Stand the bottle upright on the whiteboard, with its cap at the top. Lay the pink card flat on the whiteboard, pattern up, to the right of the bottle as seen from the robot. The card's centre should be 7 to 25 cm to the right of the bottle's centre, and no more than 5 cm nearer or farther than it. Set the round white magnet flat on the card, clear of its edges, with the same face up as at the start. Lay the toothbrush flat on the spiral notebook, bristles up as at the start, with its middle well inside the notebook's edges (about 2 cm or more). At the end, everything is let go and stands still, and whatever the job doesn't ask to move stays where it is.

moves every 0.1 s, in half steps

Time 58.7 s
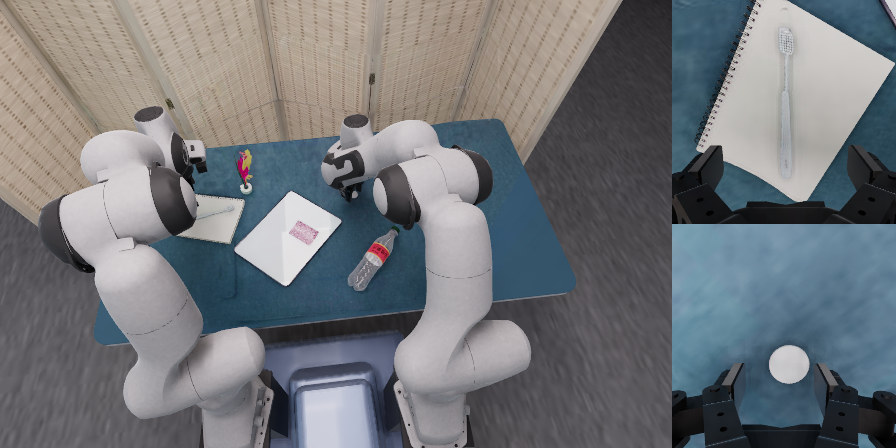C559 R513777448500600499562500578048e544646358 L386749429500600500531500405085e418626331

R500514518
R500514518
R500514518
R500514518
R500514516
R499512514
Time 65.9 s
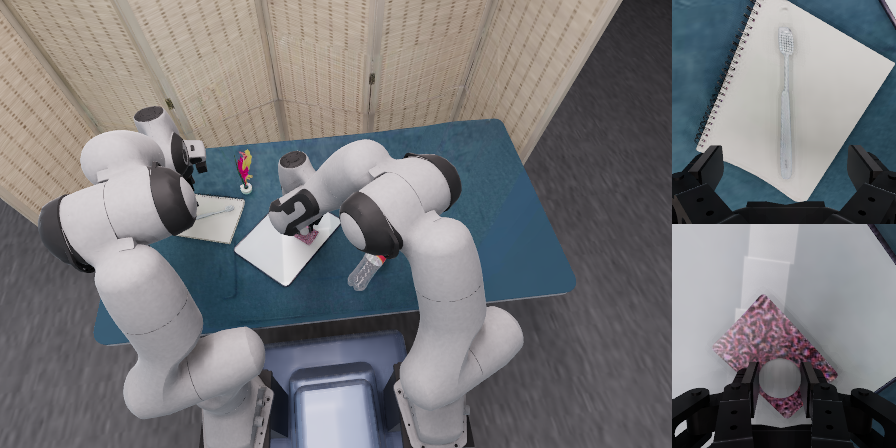C559 R472775411500600497598501521028e527636342 L386749429500600500531500405085e418626331

R495506512506504501490
R495506510506504501490
R495506510506504501490
R495506508504504498520
R498506504502502498520
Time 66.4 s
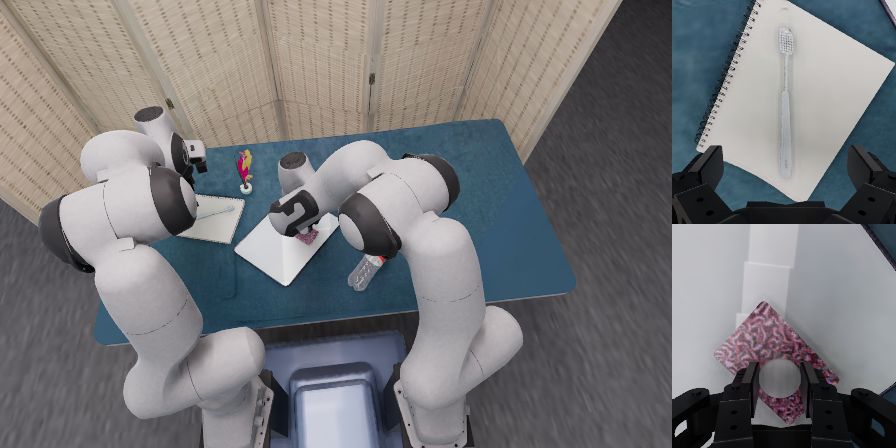C559 R471775412500600499598500519032e526637342 L386749429500600500531500405085e418626331

R500504502502500498520
R500502504502500500512
R502500504
R502498504
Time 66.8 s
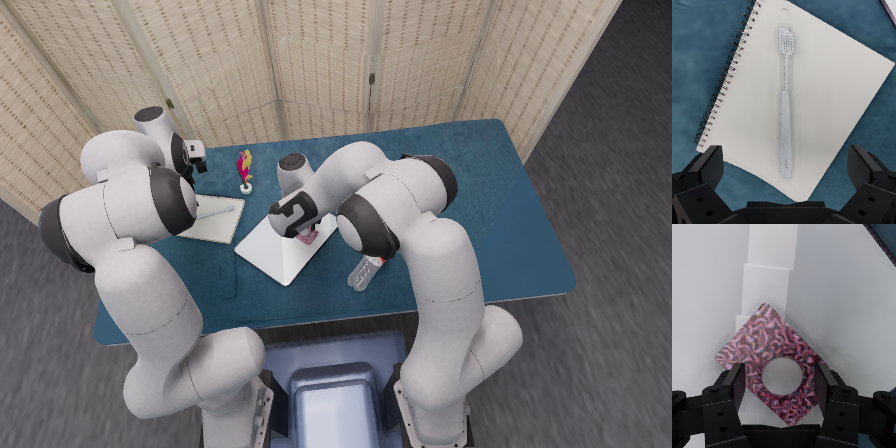C559 R471775412500600500598500519048e526637342 L386749429500600500531500405085e418626331

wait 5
R502476500498500498500
R502452500498502498500
R529422491492516497537
R556398480486528497537
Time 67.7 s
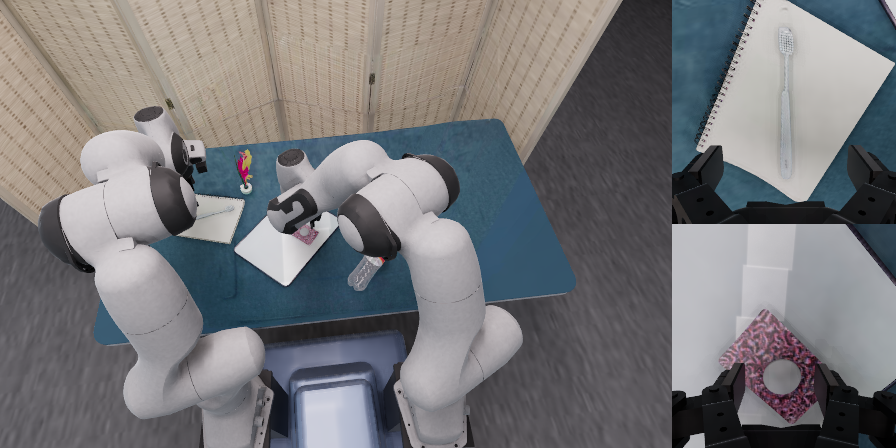C559 R471771414501600499599500515055e527635341 L386749429500600500531500405085e418626331

R583404470482534498537
R599418460482536502524
R600440450481534504511
R600460442481532504500
